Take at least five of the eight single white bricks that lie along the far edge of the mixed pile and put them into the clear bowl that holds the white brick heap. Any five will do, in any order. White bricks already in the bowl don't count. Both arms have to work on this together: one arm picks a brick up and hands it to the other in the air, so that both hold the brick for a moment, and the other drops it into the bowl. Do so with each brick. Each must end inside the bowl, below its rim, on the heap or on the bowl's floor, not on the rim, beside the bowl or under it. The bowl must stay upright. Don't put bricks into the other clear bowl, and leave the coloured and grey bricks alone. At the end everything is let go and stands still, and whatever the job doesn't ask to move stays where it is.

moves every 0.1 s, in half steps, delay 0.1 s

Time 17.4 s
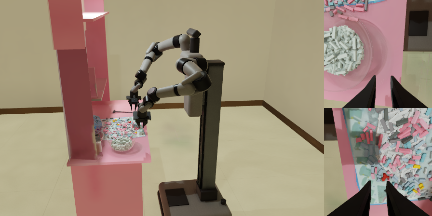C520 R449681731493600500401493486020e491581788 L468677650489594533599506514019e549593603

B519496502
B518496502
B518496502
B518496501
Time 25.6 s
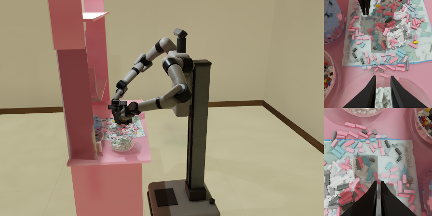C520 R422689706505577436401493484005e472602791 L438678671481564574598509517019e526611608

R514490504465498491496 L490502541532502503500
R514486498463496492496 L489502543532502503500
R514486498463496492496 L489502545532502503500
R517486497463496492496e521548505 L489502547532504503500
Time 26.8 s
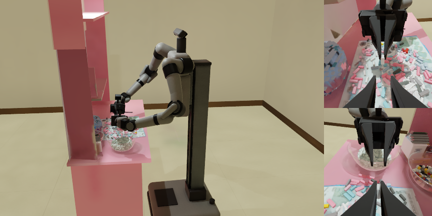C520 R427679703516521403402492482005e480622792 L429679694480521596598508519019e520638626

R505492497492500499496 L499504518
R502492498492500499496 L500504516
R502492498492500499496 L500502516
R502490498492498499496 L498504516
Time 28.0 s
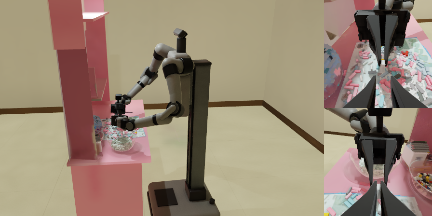C520 R428677702517513402402492482005e481625791 L429681699481520596598507518019e519640629

L498502512
L496502510
L496504512
L498502512
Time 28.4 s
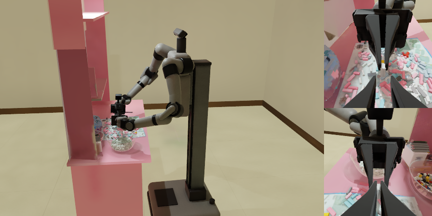C520 R428677702517512402402492482005e481625791 L428682702481520596598507518019e518641630

L499498508
L497498504
L497500504500500500481
L500498502500500500481
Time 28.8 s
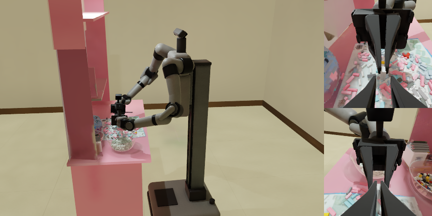C520 R428677702517512402402492482005e481625791 L428683703481520596598507518014e518642631

L500498500500500500493
hold
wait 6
R500498500500500500514
R500498500500500500509
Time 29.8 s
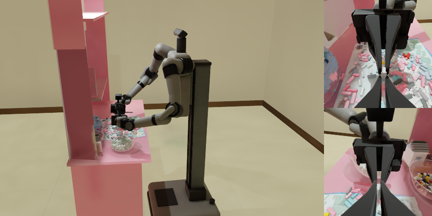C520 R428677702517512402402492482006e481625791 L428683704481520596598507518005e518642631

R500498500500500500507
hold
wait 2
R496498514502500500500 L501498492
R492498527506500501500 L502496484
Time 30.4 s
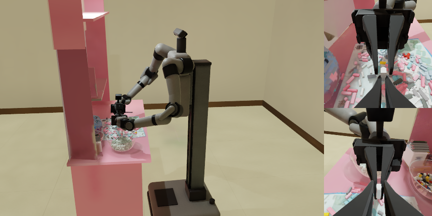C520 R428677702517512402402492482014e481624791 L428683703481520596598507518005e518641631

R484502536517502507500 L507496469
R479510541528502513500 L508496459
R472510536536502516500 L510496449494500499496
R475514533538500516500 L510496447490498498496
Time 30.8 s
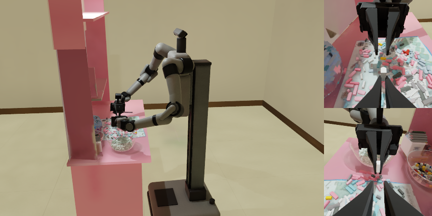C520 R426679708515525404402490482014e481620794 L428683698481521596598507518005e519640629

R477518531540500516500 L510498447486498496496
R475518531540500516500 L508502447483496495496
R476516527540498516500 L505502452483494495496
R474514526540498516500 L501498454482494497496
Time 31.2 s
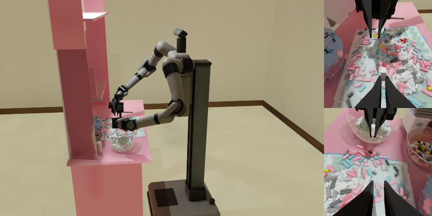C520 R422684713512551415404485477014e478611796 L431684689480531593598505519005e522635622

R476516525540498516500 L501498454482494497496
R476516525540498516500 L503498456482494497496
R476516523538496516500 L500500458482494497496
R475514520538496516500 L500500460483496495496
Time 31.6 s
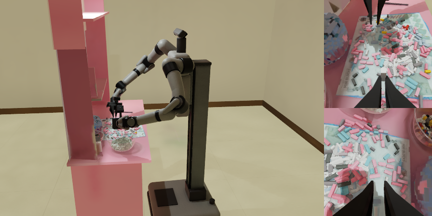C520 R418688718508573432406483471014e476605795 L432684681478542588597505522005e523628617

R476514514538496514500 L500500460483496495496
R478514509538494514500e484490483 L500498460482494497496
R476516510538494514500e483494479 L504500460480494497496
R480520511539494512500 L504504460480496497496
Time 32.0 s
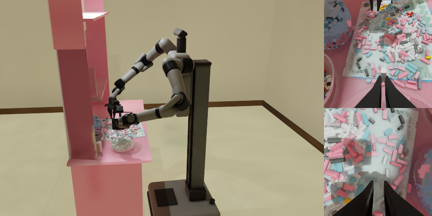C520 R413694722501591458409483462014e472602792 L432685672476554581596504526005e524622613

R478520513539492510500 L502504460482496497496
R476522512539492510500 L502504460482494497496
R476524514537494510500 L504504460482494497496
R480522509533494509500 L504506460482496497496
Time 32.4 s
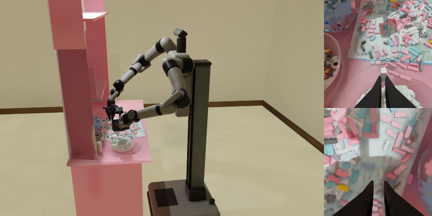C520 R410698724497598480412488455014e469602786 L433686665474563574596505529005e525618611

R487512506519498505500 L504504474488498498496
R489510504512498504500 L503504478490498498496
R488512510512500504500 L503504480492498499496
R492516511514500504500 L504506476490498498496
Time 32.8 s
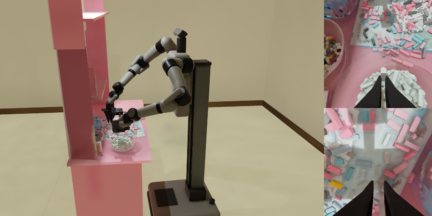C520 R408702725494600493413491451014e466603780 L433688659474569567595506531005e526614609

R497508504508498501500 L502504484494498499496
R498508502 L502502488496498499496
R495510505 L502504490496498499496
R495512505 L502506486494498497496
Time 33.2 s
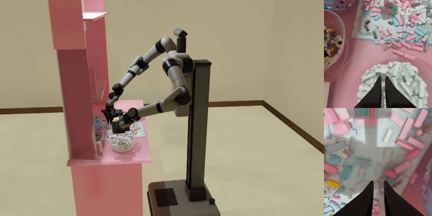C520 R407704726493600497413492451014e465604778 L434689657473571565595507532005e526613609

R498510500 L502506488
R498510500 L502506490
R496508501 L503508494496500499496
R496504501 L503508494
